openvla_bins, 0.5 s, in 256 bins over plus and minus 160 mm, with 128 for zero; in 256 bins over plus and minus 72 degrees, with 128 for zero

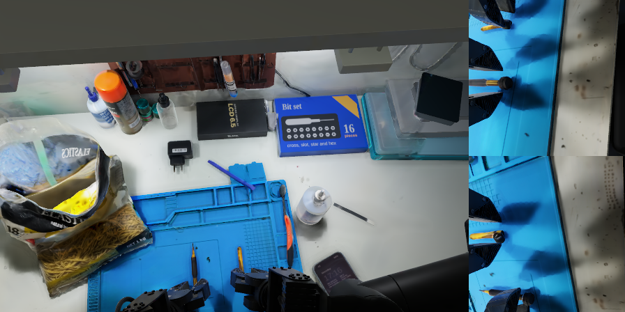R 18 243 774, -26 9 96, -96 -9 -25, 28. L -81 265 767, 20 3 98, -96 22 18, 30. Camera 833, 0 -41 -91

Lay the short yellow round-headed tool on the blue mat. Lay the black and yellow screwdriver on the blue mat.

128 124 119 128 128 128 69 128 124 119 128 128 128 71
